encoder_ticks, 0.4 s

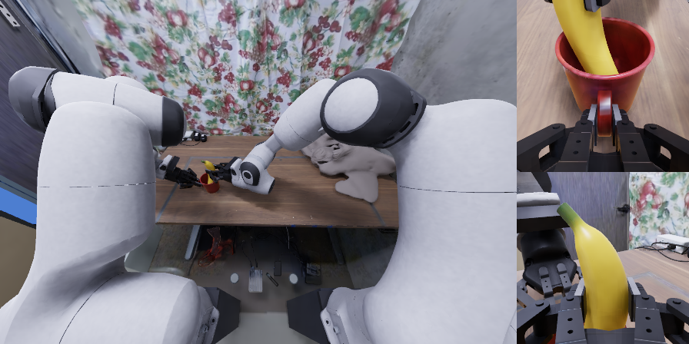R joints 8 44 31 -112 142 130 136, 525 276 130, 43 90 -10, 90 -43 -3, 32. L joints -1 46 35 -109 -67 90 115, 501 355 49, 2 -82 -57, -100 -3 0, 12. Camera 9 33 641, 70 1 -72, 1 -100 0
2140,2553,2400,773,3661,3531,3591,32,2042,2566,2446,811,1289,3075,3361,12

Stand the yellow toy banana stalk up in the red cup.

2142,2566,2395,779,3652,3513,3588,0,2038,2564,2447,806,1288,3081,3360,0
